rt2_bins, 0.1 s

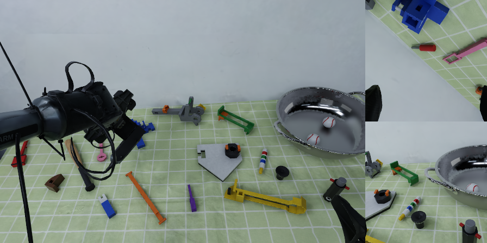R 180 -269 181, 97 14 -21, 13 -99 -8, 100. L 434 217 152, 64 23 -73, -66 65 -37, 77. Camera 13 14 547, 71 4 -70, 0 -100 -7

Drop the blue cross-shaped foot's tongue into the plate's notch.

0 128 128 128 128 128 128 0 134 123 121 138 132 119 59
